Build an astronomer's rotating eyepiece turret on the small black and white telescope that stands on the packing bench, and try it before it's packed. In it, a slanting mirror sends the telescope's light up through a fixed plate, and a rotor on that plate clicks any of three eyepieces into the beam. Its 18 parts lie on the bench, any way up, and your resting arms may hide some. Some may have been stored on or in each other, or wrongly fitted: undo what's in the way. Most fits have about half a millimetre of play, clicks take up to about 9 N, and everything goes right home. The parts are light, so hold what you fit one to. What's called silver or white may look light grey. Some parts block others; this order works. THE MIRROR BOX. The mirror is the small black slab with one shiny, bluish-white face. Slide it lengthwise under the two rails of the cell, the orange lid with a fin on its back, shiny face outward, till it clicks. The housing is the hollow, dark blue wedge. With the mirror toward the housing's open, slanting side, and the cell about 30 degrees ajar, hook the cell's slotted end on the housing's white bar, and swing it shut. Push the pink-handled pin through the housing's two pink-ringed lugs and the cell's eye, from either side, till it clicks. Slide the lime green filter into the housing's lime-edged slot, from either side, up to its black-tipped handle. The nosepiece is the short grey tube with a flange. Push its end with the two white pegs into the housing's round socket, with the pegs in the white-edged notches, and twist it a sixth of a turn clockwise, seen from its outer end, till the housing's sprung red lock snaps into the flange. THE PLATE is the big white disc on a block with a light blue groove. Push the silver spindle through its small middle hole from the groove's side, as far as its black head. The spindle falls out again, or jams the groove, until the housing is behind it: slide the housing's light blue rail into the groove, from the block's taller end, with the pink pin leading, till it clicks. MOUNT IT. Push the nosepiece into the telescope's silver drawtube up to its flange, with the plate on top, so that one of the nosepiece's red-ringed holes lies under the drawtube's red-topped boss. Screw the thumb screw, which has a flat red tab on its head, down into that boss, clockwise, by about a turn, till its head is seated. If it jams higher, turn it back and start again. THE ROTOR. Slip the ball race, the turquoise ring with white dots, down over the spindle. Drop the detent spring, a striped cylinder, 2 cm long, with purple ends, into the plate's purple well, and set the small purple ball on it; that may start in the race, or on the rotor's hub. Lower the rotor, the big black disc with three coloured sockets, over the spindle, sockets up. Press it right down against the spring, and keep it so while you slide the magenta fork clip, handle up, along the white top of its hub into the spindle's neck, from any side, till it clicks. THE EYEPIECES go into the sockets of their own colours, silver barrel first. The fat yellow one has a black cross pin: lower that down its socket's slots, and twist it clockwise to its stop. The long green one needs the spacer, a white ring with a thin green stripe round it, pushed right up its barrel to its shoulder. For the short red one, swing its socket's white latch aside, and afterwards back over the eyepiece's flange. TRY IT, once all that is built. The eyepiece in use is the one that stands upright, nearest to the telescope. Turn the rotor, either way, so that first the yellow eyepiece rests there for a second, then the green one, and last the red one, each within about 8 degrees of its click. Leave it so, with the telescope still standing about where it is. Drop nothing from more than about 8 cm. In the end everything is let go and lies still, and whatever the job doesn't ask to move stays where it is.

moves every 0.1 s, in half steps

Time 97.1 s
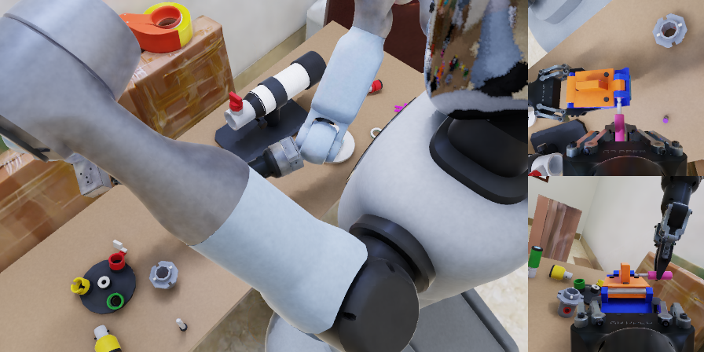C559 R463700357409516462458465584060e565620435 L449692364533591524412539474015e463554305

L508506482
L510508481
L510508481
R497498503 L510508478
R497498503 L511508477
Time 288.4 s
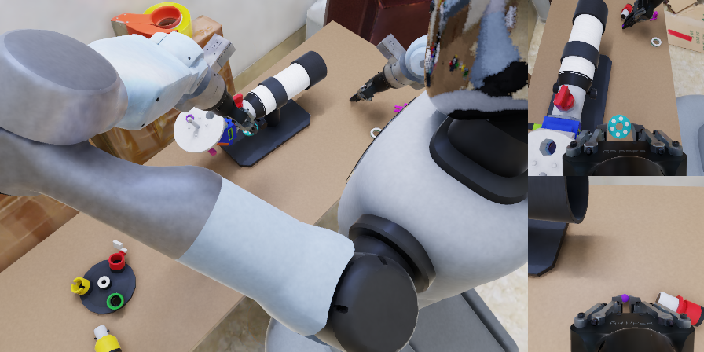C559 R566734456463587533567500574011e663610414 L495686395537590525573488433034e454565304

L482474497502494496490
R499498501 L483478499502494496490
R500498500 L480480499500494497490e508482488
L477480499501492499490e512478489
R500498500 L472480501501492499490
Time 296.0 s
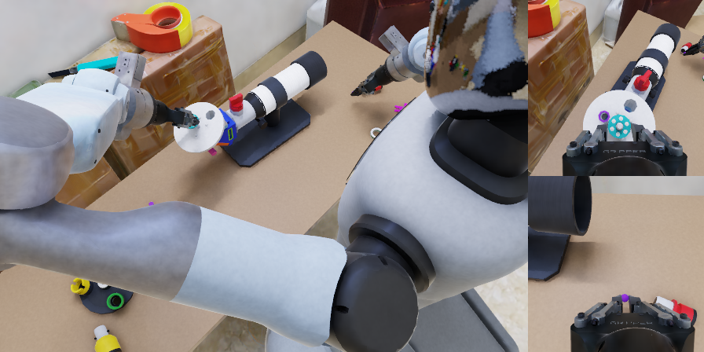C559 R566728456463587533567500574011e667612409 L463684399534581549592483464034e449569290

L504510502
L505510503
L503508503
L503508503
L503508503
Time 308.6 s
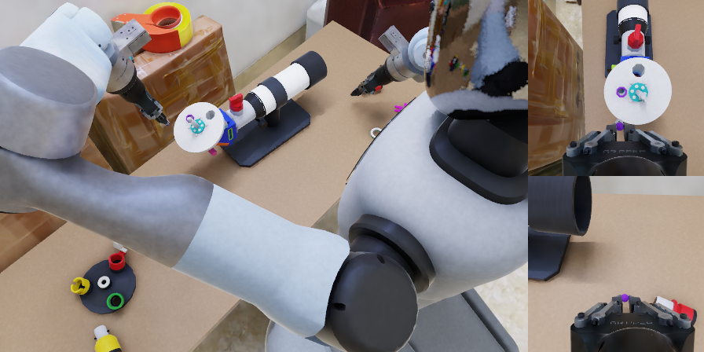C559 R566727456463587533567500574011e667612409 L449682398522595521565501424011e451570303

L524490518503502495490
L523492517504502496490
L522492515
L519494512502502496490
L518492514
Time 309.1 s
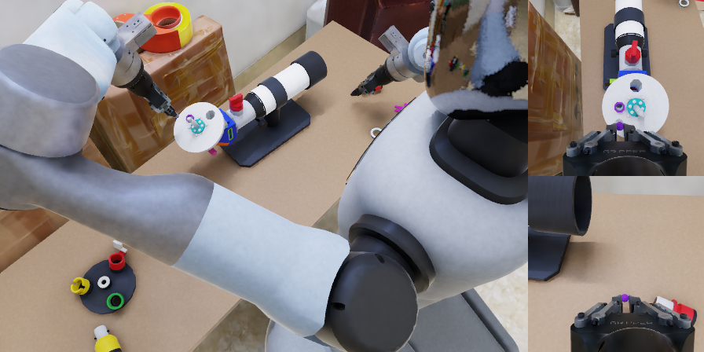C559 R566727456463587533567500574011e667612409 L453680401526594523565501424011e451570303

L513494512501502499490
L515496511
L512502508501502499490
L511508506
L507510505
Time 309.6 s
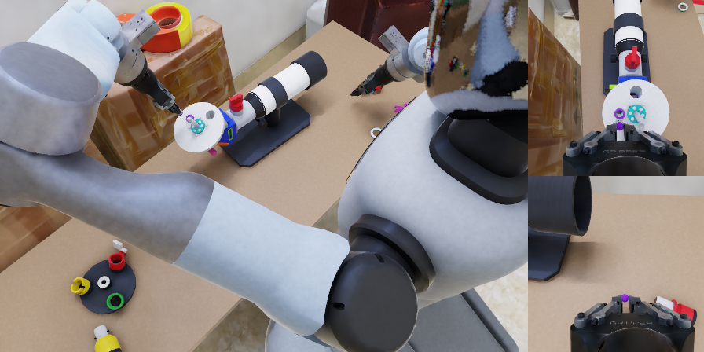C559 R566727456463587533567500574011e667612409 L455680403527593524564501423012e452570304

L508510506
L508508506
L507508505
L507510505
L510510505
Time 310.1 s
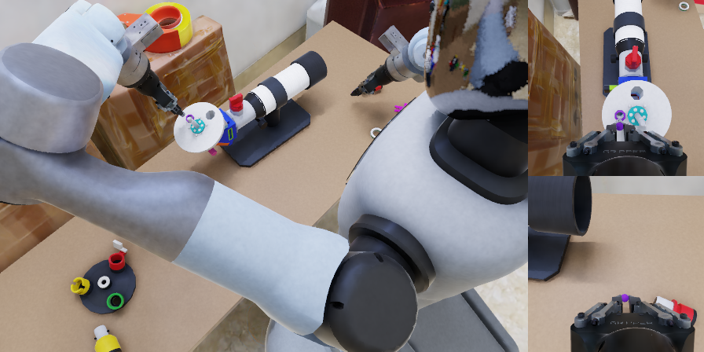C559 R566727456463587533567500574011e667612409 L456682403527593524564501423012e451571305

L510510505
L507510505
L507510505
L507508505
L507508505
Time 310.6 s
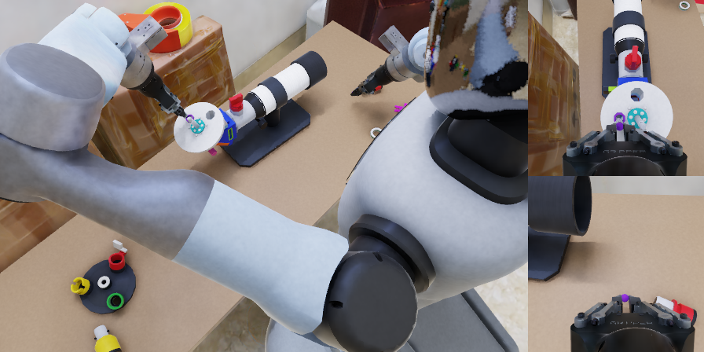C559 R566727456463587533567500574011e667612409 L457684404527593524564501423012e451572307

L505504503
L504502502
L504500502
L504500502
L504500502
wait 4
L503504503501500499490
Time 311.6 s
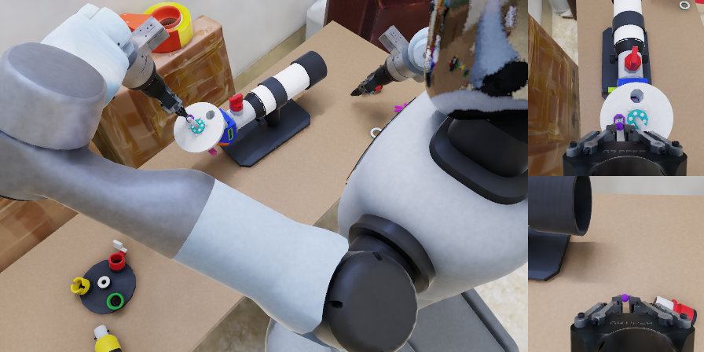C559 R566727456463587533567500574011e667612409 L458685404527593524564501423012e451573307

L504506504
L504508502501498499490
L503506500
L501504499
L499504499
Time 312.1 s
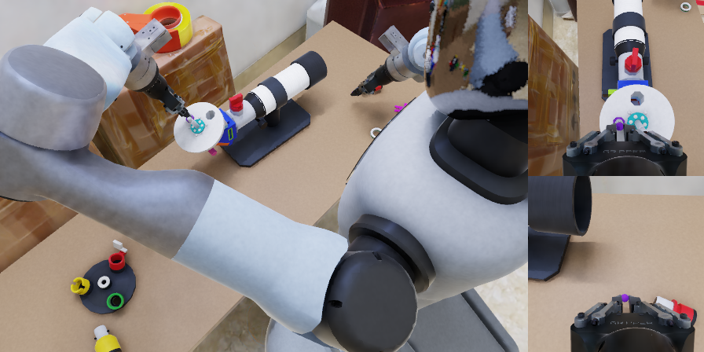C559 R566727456463587533567500574011e667612409 L459686405527593525564501423012e451573307

L497504500
L499506501
L499508501
L501508501
L501508501
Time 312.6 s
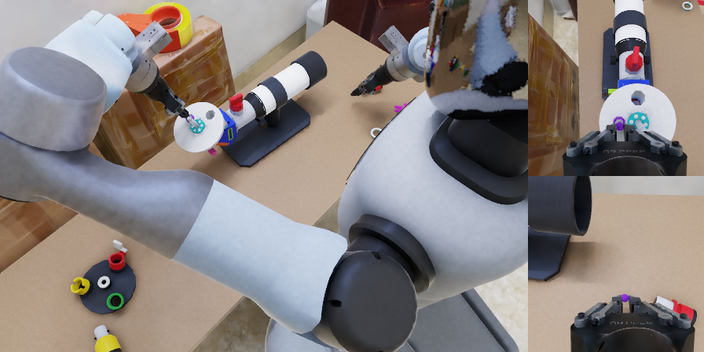C559 R566727456463587533567500574011e667612409 L459687405527593525564501424012e451574308

L503510503
L503512503
L503508503
L501504501
hold
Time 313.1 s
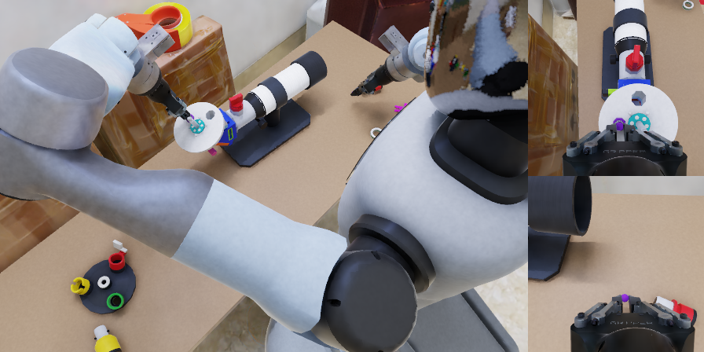C559 R566727456463587533567500574011e667612409 L460689406527593525564501424012e451575308

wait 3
L501500501500500500514
L500500500500500500506
L500500500
hold
hold
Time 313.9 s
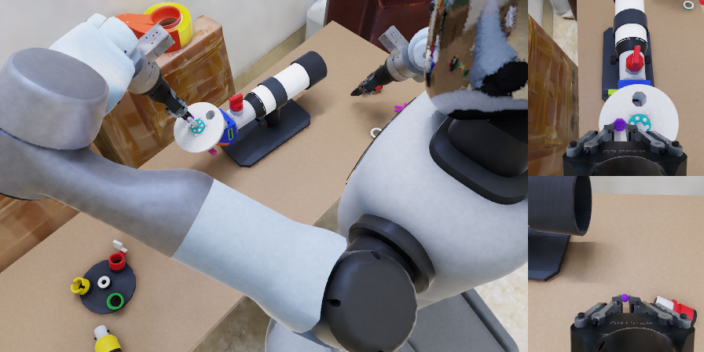C559 R566727456463587533567500574011e667612409 L460689406527593525564501424017e451575308

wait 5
L497490497
L492478494
L482464489
L474456483
L481426488501500501523
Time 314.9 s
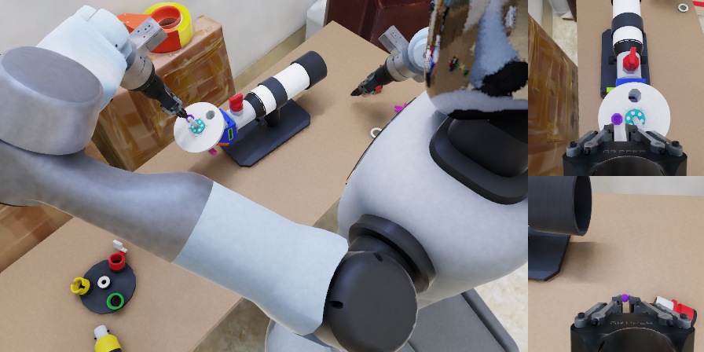C559 R566727456463587533567500574011e667612409 L458682403528593524564500423020e451572305

L492398497501500501523
L494426505503500500517
L494468508503500500505
L496496501
L496498501
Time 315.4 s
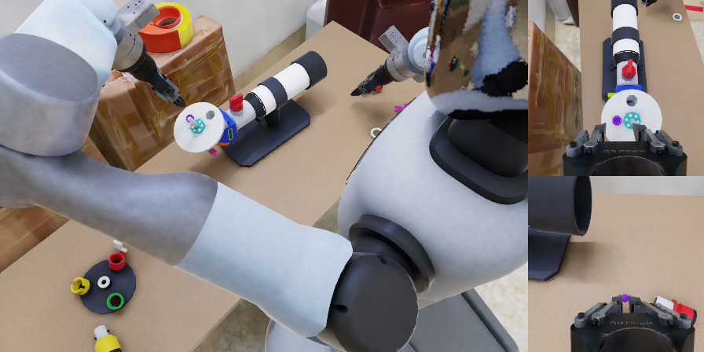C559 R566727456463587533567500574011e667612409 L457671403528593524564501423040e453567302

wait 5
L488506495501500501500e498502494
L456520480504504504500e488512481
L411544454506508510500e475524463
L377568422506510513500e468538446
L362588390503514513500e464546436
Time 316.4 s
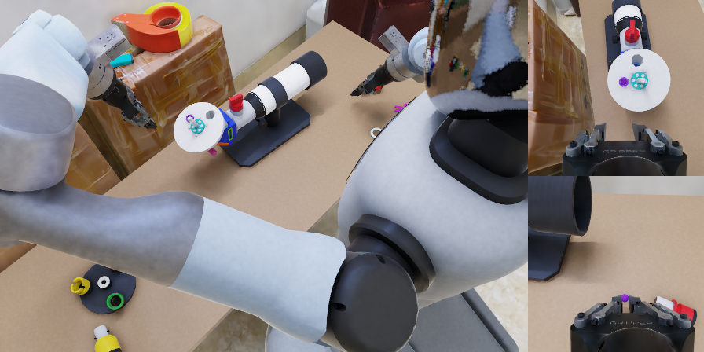C559 R566727456463587533567500574011e667612409 L442679395523593527558509419040e449571296

L363604357501518513500e465554427
L375616325496522511500e468558419
L397622300490524506500e475558415
L426620287486522502500e482556420
L453608290485522498500e489550424
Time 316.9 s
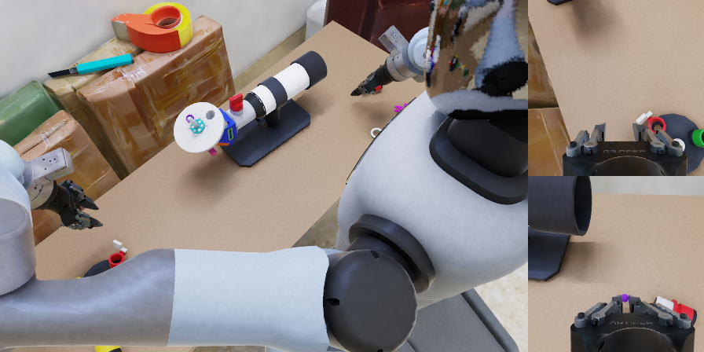C559 R566727456463587533567500574011e667612409 L412709345521597516536508407040e442585274

L478590309486520494500e495542435
L493566351489514494500e499530450
L500538409492508497500e502518469
L502514466e501508489
L500502497
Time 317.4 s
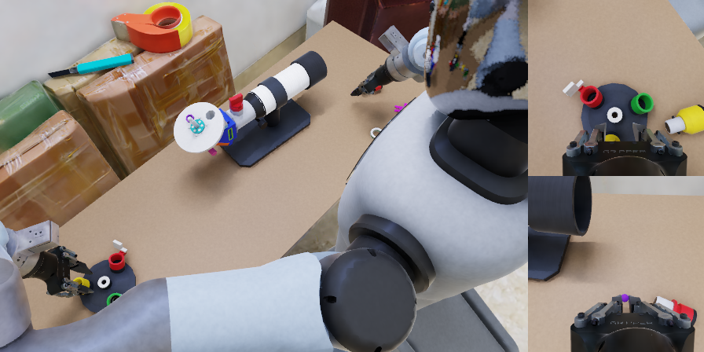C559 R566727456463587533567500574011e667612409 L410721318525597506527499404040e442591265

hold
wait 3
R500452500
R500406500
R488376508
R488376505
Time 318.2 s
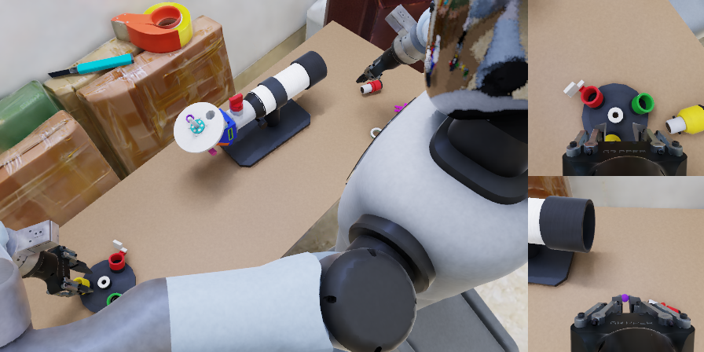C559 R567714456464587532567500574011e674617399 L410721319525597507527500404040e442591265

R490376504e512440484
R496380501
R500430497
R500472497e499468501
R502498496
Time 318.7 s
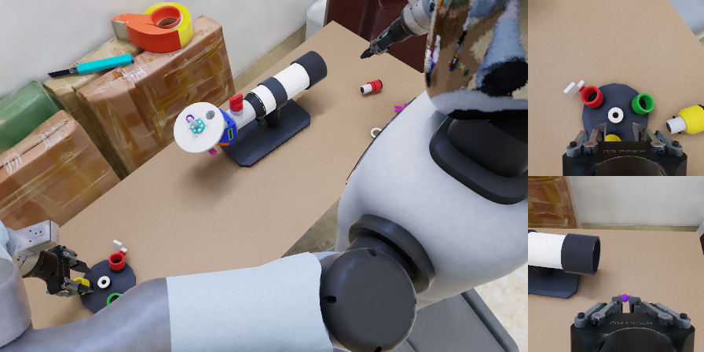C559 R566692456463586534567500574011e675604396 L410721319525597507527500404040e442591265

hold
hold
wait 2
R493500498e498502504
R476498497498494504490e494506511
R449494497498488510490e487512522
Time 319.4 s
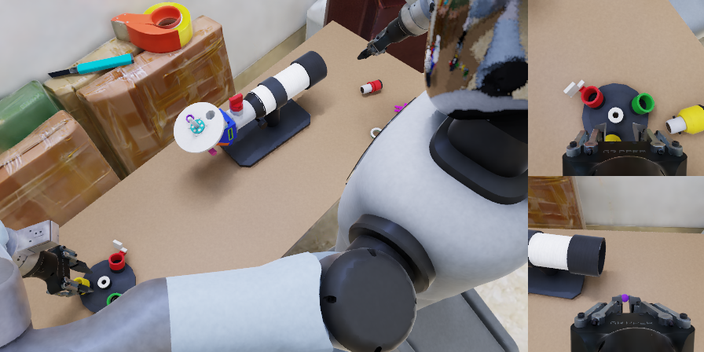C559 R563692455460586531565502576011e674605399 L410721319525597507527500404040e442591265

R429490499496484514490e481516533
R408484496497478518490e475520544
R396478494496474520490e467520550
R385472485494470521490e458518558
R378462480497466521490e451512562
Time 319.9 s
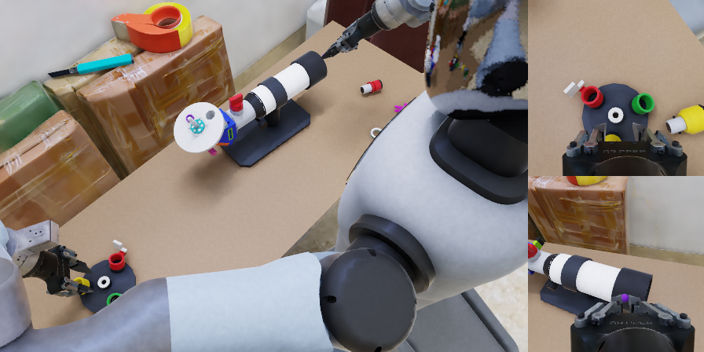C559 R540688452442580518546514588011e668609409 L410721319525597507527500404040e442591265

R380458473496462520490e442506565
R383452465496458517490e435500566
R392448462499456514490e431490564
R402446456502454511490e425478561
R416444457504454507490e423466555
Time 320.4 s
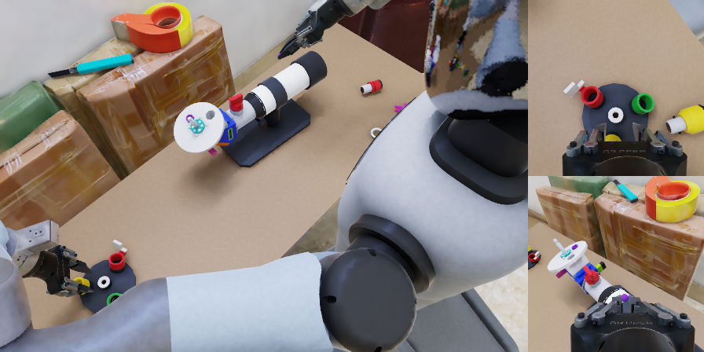C559 R511676439430570489506521598011e651607425 L410721319525597507527500404040e442591265

R432446456504454504490e422458548
R447450461506456500490e423450539
R464454468507458496490e426444531
R476454476509462492490e429440523
R488458484510466491490e435438515
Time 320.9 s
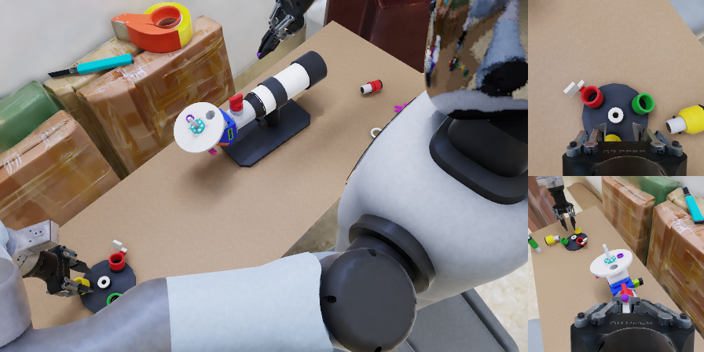C559 R499663425443573463463518591011e631594435 L410721319525597507527500404040e442591265

R495462488512470489490e443440508
R502468496511474488490e449444503
R504470502509480489490e456450499
R505474506508486491490e468458497
R505480506507490493490e478468496
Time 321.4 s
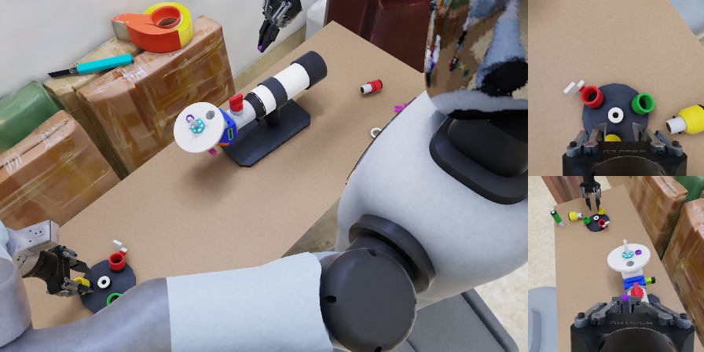C559 R500656423458581458447516583011e620582435 L410721319525597507527500404040e442591265

R502488506504494496490e486480496
R502494506e493492498
R500498506
R500498506
R498498504
R498500504
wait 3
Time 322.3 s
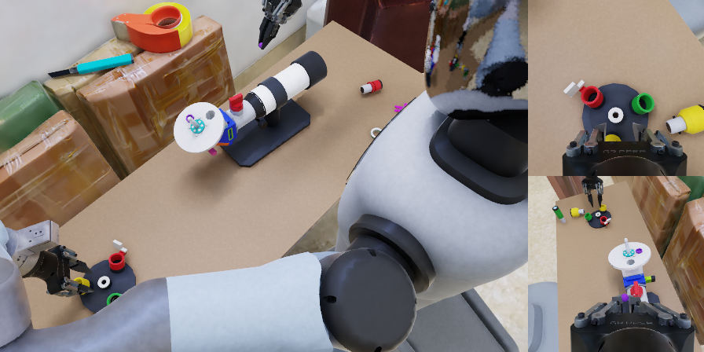C559 R501655424460582458446516583011e617579435 L410721319525597507527500404040e442591265

hold
R494504502501498499490e490496501
R481514506506494495490e461488505
R463530509509486489490e423482507
R444548507512480487490e385480506
R426558504515476484490e357484498
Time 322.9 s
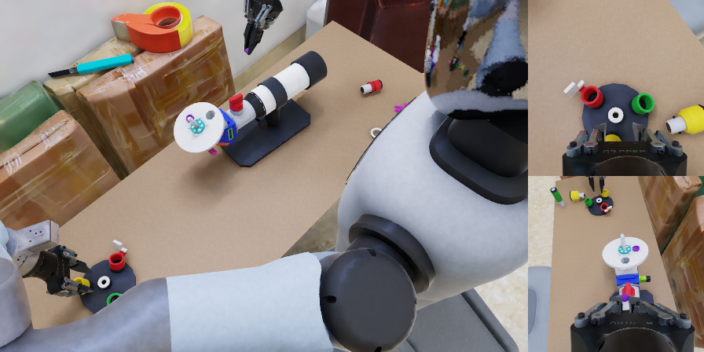C559 R492661425471588461437513577011e599576435 L410721319525597507527500404040e442591265

R417568494517470483490e336494487
R408574477517468483490e327506474
R405578462517466483490e328520460
R407574446516464485490e337532446
R416568438512466489490e359538440
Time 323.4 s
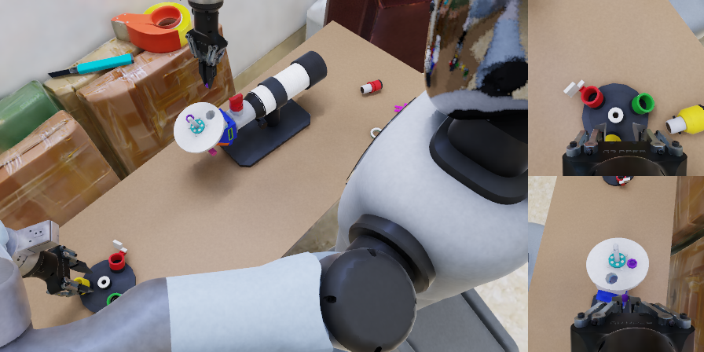C559 R469679415495595470418513555011e559578426 L410721319525597507527500404040e442591265

R431558438509472492490e386538441
R449546449507478493490e417534451
R469528466504486496490e451524469
R487512488e481512488
hold
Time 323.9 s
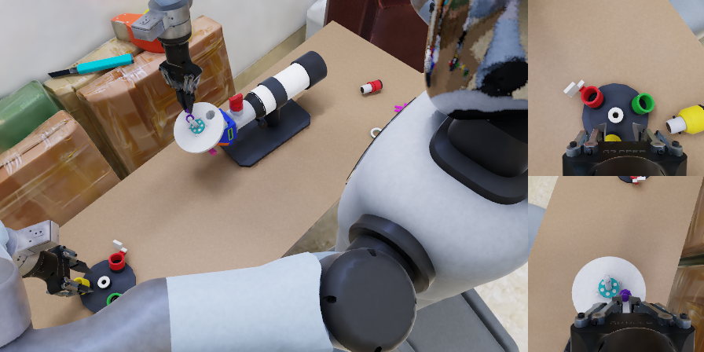C559 R459686406503597475411514544011e543584417 L410721319525597507527500404040e442591265

hold
R503502497
R503502497
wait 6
R500504497
R499508496
R499510496
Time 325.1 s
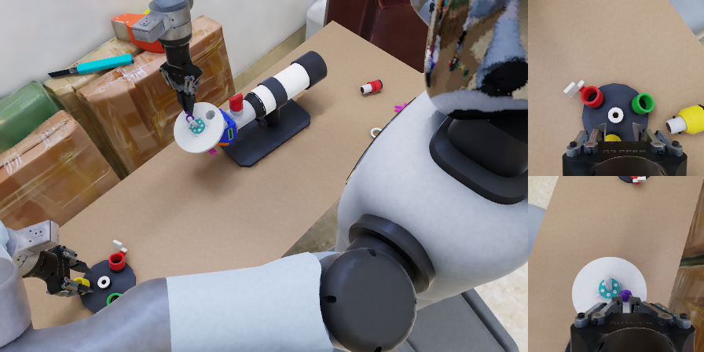C559 R460688405503597475411514544011e543584417 L410721319525597507527500404040e442591265

R497506497
hold
Re502508506
Re502508506
R497498497
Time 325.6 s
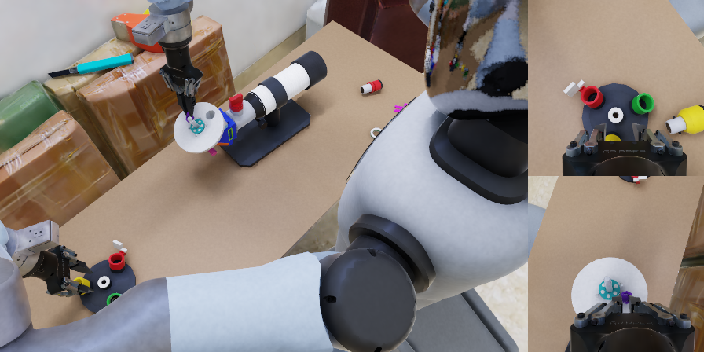C559 R460688405503597475411514544011e543586418 L410721319525597507527500404040e442591265

hold
hold
hold
hold
hold
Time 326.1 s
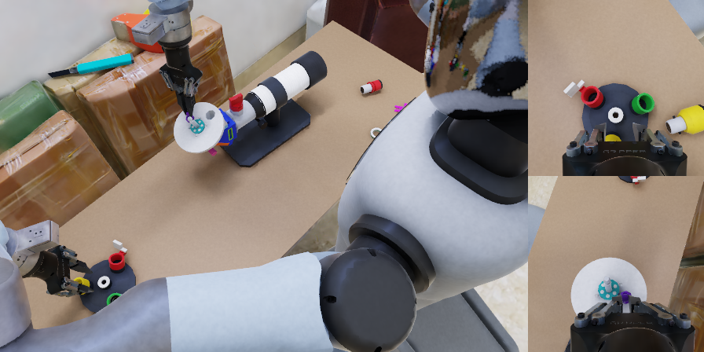C559 R460688405503597475411514544011e543586418 L410721319525597507527500404040e442591265

hold
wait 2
R501502499501498501490
R500504500
R500504500
R497504500
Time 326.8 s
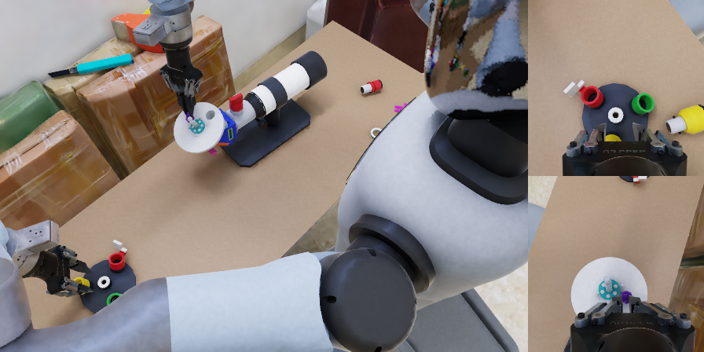C559 R460689405503597475411513543011e543585418 L410721319525597507527500404040e442591265

R497506500
R500508500e504516510
R500510500e505520512
R499508496
R499508496
R500504500
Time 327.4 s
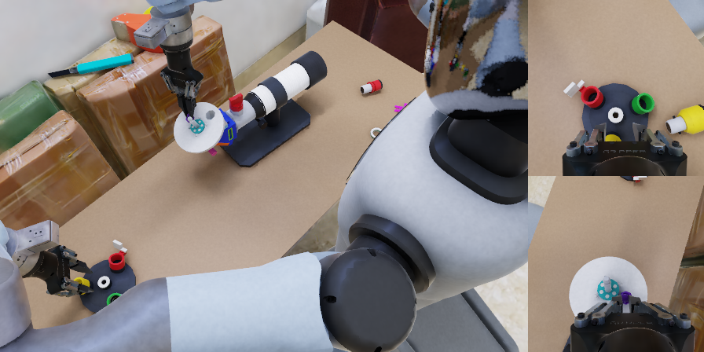C559 R460690405502597475411513543011e544588420 L410721319525597507527500404040e442591265

hold
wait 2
R499502499500500500514
R499502499500500500505
hold
hold
